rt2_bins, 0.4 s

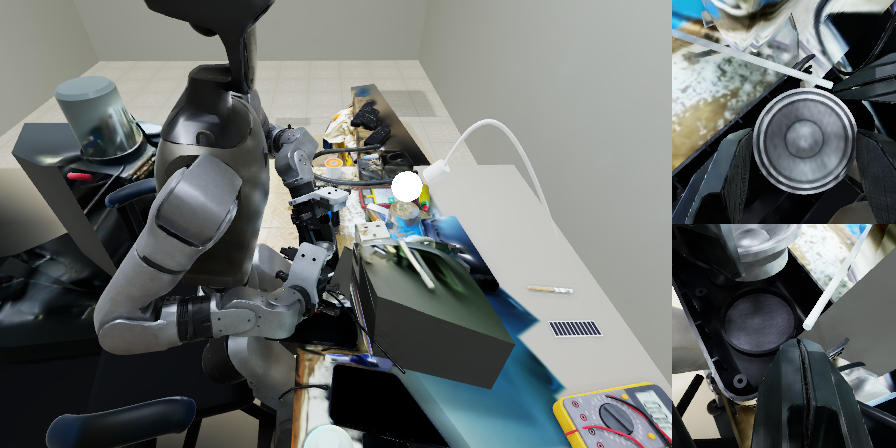R 137 -50 39, 43 73 -54, 87 -49 2, 0. L 143 8 69, 28 -57 -77, -64 -71 29, 51. Camera 126 -465 577, 6 73 -68, 100 -8 1

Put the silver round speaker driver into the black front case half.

0 128 128 129 127 128 127 255 125 124 128 128 128 123 139
